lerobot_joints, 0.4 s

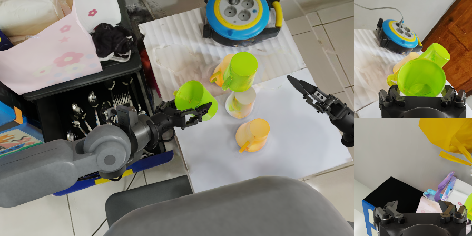R joints 21 -31 -97 111 122 -8 -71, 318 -337 304, 72 64 28, 47 -15 -87, 88. L joints -6 -49 65 -122 -109 5 -30, 372 -144 156, 38 -79 -48, -55 -61 57, 81. Camera 105 -20 982, 28 -7 -96, -25 -97 0
{"right_j1.pos": 21.2, "right_j2.pos": -31.2, "right_j3.pos": -97.5, "right_j4.pos": 111.4, "right_j5.pos": 122.3, "right_j6.pos": -7.5, "right_j7.pos": -71.4, "right_grip.pos": 99, "left_j1.pos": -5.6, "left_j2.pos": -48.8, "left_j3.pos": 65.1, "left_j4.pos": -122.4, "left_j5.pos": -109.2, "left_j6.pos": 4.9, "left_j7.pos": -29.6, "left_grip.pos": 91}

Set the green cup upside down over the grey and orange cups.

{"right_j1.pos": 26.1, "right_j2.pos": -26.8, "right_j3.pos": -111.1, "right_j4.pos": 118.9, "right_j5.pos": 119.8, "right_j6.pos": 6.5, "right_j7.pos": -66.0, "right_grip.pos": 100, "left_j1.pos": 3.3, "left_j2.pos": -42.5, "left_j3.pos": 57.8, "left_j4.pos": -123.9, "left_j5.pos": -118.6, "left_j6.pos": -1.9, "left_j7.pos": -17.7, "left_grip.pos": 78}
